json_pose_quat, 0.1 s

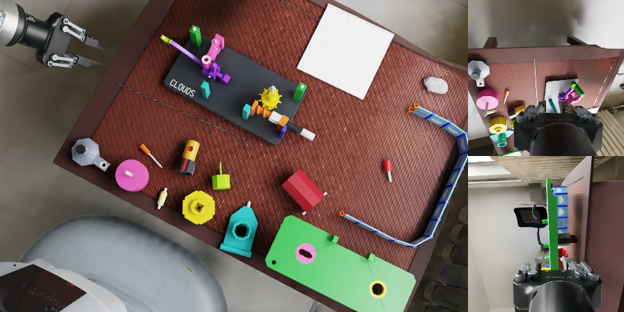R 212 -382 68, 97 24 0, -1 4 -100, 42. L 447 207 191, 27 -50 -82, 96 5 28, 27. Camera 266 -169 1118, 13 7 -99, 45 -89 0
{"right": {"position": [0.212, -0.382, 0.068], "rotation": [0.564, -0.548, 0.448, -0.426], "gripper": 0.042}, "left": {"position": [0.447, 0.207, 0.191], "rotation": [0.287, 0.686, 0.664, -0.082], "gripper": 0.027}}

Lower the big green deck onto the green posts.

{"right": {"position": [0.217, -0.396, 0.061], "rotation": [0.547, -0.547, 0.451, -0.446]}, "left": {"position": [0.447, 0.208, 0.191], "rotation": [0.286, 0.686, 0.664, -0.083]}}
